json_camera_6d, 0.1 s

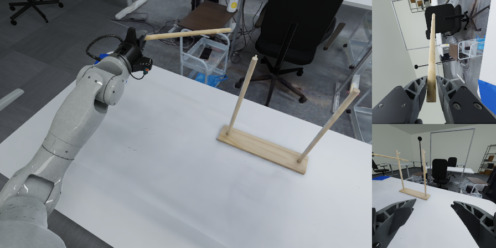R 465 272 463, 7 -63 78, 100 7 -3, 79. L -133 -281 747, 33 -72 61, -20 58 79, 15. Camera 787, 0 -59 -81
{"right": {"position": [0.465, 0.272, 0.463], "rotation": [0.034, -0.776, -0.629, 0.997, 0.069, -0.032], "gripper": 0.079}, "left": {"position": [-0.133, -0.281, 0.747], "rotation": [0.923, 0.382, -0.046, -0.202, 0.582, 0.787], "gripper": 0.015}}

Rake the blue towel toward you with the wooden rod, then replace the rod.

{"right": {"position": [0.465, 0.272, 0.463], "rotation": [0.034, -0.776, -0.629, 0.997, 0.069, -0.032], "gripper": 0.079}, "left": {"position": [-0.187, -0.280, 0.783], "rotation": [0.945, 0.314, 0.090, -0.274, 0.613, 0.741], "gripper": 0.000}}
